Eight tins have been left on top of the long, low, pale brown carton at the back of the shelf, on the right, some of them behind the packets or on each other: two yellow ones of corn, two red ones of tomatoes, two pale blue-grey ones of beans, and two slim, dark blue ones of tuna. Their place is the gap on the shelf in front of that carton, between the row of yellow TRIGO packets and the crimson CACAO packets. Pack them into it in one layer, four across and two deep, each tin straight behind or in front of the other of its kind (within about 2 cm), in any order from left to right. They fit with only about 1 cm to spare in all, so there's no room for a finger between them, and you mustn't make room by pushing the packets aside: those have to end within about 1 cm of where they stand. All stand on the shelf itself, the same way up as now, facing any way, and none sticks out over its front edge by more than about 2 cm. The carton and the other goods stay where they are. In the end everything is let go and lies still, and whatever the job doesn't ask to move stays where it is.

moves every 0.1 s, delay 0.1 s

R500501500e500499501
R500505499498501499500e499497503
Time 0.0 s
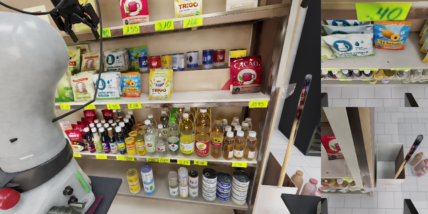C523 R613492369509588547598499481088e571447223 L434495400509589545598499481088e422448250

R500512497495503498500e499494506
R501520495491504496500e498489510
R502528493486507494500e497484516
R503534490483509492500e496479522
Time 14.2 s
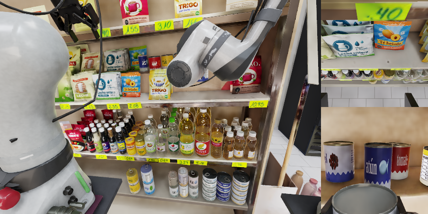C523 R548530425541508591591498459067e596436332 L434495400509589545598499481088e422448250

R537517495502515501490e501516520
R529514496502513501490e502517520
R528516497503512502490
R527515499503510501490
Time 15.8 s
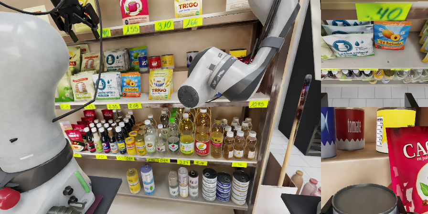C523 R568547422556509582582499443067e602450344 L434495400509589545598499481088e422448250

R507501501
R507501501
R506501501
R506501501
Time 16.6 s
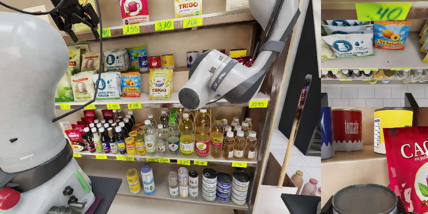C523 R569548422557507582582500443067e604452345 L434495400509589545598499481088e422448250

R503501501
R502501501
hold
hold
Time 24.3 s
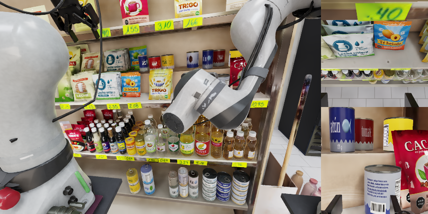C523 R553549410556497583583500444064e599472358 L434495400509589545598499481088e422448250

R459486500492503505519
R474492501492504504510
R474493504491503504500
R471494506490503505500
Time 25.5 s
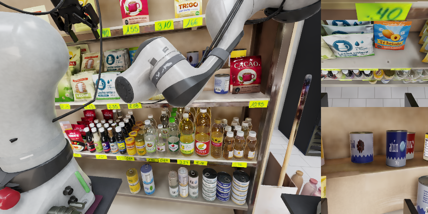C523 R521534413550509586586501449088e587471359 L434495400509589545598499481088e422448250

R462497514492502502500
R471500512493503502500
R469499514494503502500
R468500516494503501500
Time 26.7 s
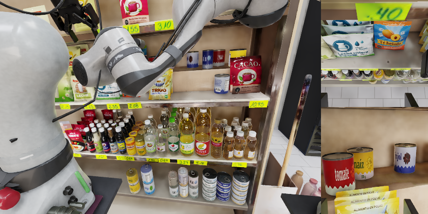C523 R491523423548509587588502452088e566473358 L434495400509589545598499481088e422448250

R478504532498503498500
R481506531498503498500
R488509524497503499500
R492511522497503499500
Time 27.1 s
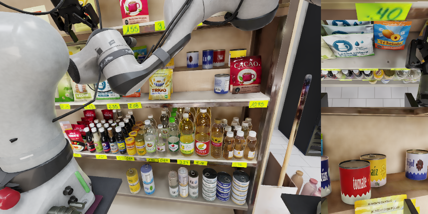C523 R484520429548507588588502452088e560474357 L434495400509589545598499481088e422448250

R495512521497503499500
R497512522497503498500
R498512521497503498500
R498513520497503498500
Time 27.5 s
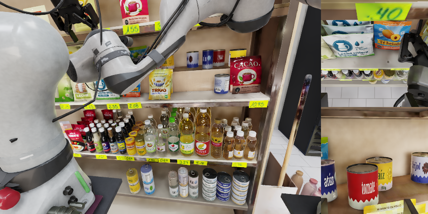C523 R481519432548506587587502451088e557475356 L434495400509589545598499481088e422448250

R498513518497503498500
R498513518497502498500
R499514517496502499500
R501515515496502499500
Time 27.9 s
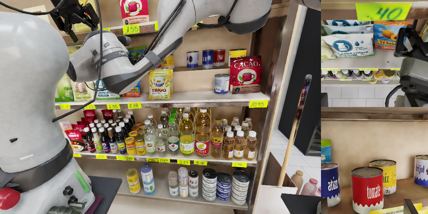C523 R479518435549505587587502451088e555476356 L434495400509589545598499481088e422448250

R503516513496502499500
R504516511496502498500
R504517510496502498500
R504517510496502498500
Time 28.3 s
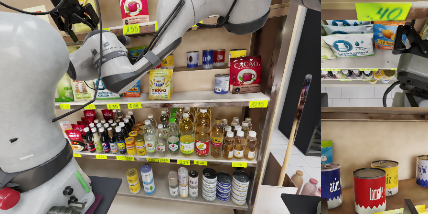C523 R479517436549505587587502451088e555476356 L434495400509589545598499481088e422448250

R503516510496502499500
R503515509497502499500
R502511506
R501506502
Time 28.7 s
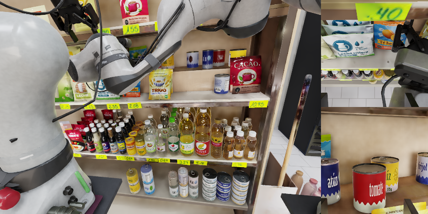C523 R480521438550506586586500450088e555478356 L434495400509589545598499481088e422448250

hold
R499497498
R499495498
R500496499
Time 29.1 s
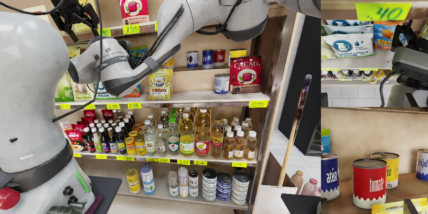C523 R479523439551507586586499449088e554480357 L434495400509589545598499481088e422448250

R502496499
R502497499
R502497499
R502497499
R502497499
R502498499
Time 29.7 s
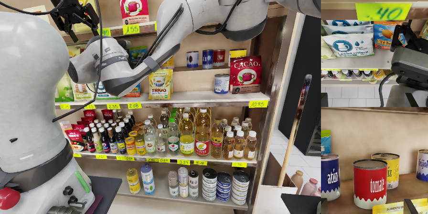C523 R479522439551507586586500449088e554480357 L434495400509589545598499481088e422448250

R502499499
R502500499
R502501499
R502501499
R502501499
R502501499
R501500498
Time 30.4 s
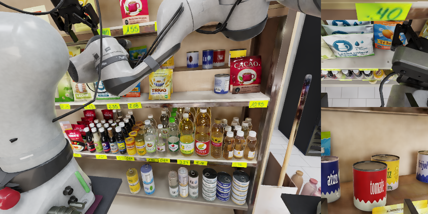C523 R479522439551507586586500449088e554479357 L434495400509589545598499481088e422448250

R501500499
hold
hold
hold
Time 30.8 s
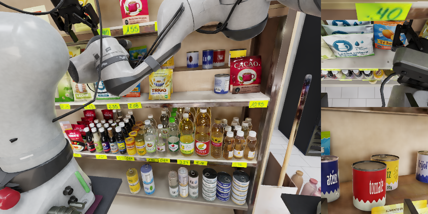C523 R480522439551506586586499449088e555479357 L434495400509589545598499481088e422448250

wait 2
R508502512
R515503525
R516503528
R518504537
R516503541
R513501539
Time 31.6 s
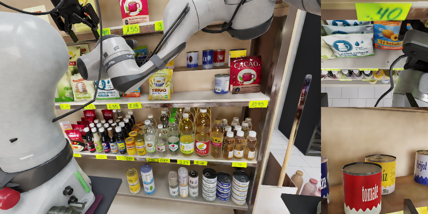C523 R486523445552508585585500447088e559479358 L434495400509589545598499481088e422448250

R510500538
R507499534502498499500
R504498530502498499500
R502498526502498499500
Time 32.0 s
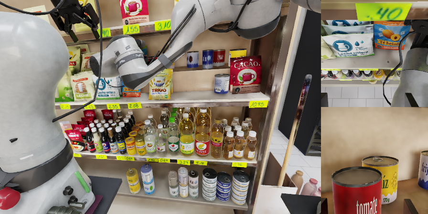C523 R492523454553509585585500447088e563479359 L434495400509589545598499481088e422448250

R500498523502497499500
R497499518502497499500
R497499517502497499500
R497499516502498499500e495499498
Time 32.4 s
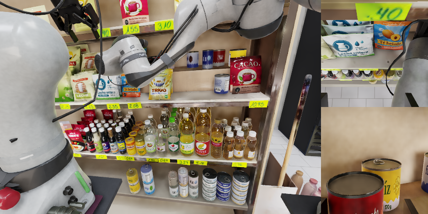C523 R494523458552510585585500447088e564479360 L434495400509589545598499481088e422448250

R498499517502498498500e495498498
R499499518502498498500
R499499517502498499500
R497499514
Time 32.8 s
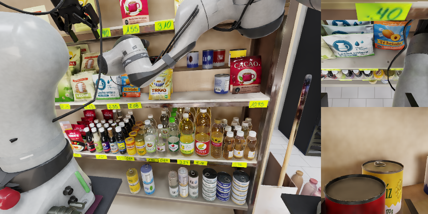C523 R495523461552509585585499448088e565479360 L434495400509589545598499481088e422448250

R496499511
R495500509
R495500508
R495501508
R495501508
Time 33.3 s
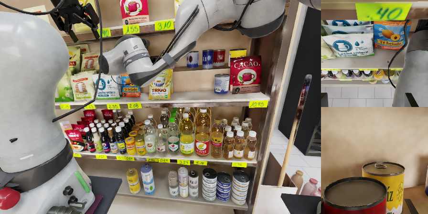C523 R496523462552508585585500448088e565479360 L434495400509589545598499481088e422448250

R495500507
R496499505
R496498502
R496499501
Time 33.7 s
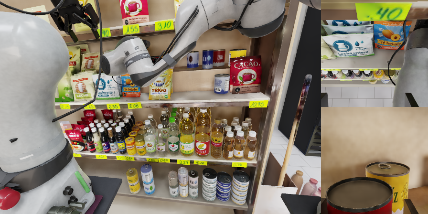C523 R495523464551508586586500449088e564479360 L434495400509589545598499481088e422448250

R498499500
hold
hold
hold
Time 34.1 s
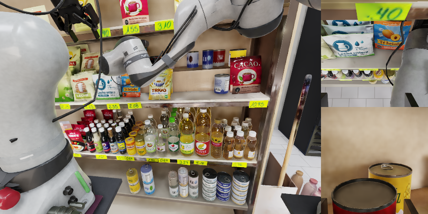C523 R494523464551507586586500449088e563479359 L434495400509589545598499481088e422448250

hold
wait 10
R499501499500500500460
R499502499500500500460
R499493499501500499460
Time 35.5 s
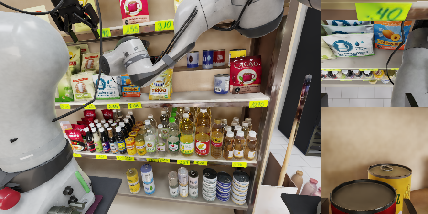C523 R495522464551507586586500449081e563479360 L434495400509589545598499481088e422448250

R500485499503500498460
R500486499503500498460
R501486499503500498460
R505483497505498497460
